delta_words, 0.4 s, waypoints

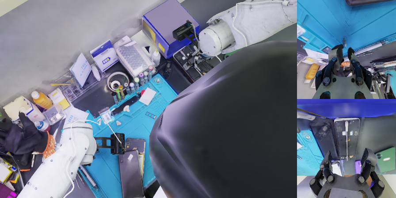R 179 847 424, -12 98 17, 81 0 59, 96. L -203 868 78, -8 100 0, 8 0 -100, 11. Camera 906, 0 95 30, 100 0 0

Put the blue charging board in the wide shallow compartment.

R right 0 open 1 L left 5 down 22 ccw 1 close 1
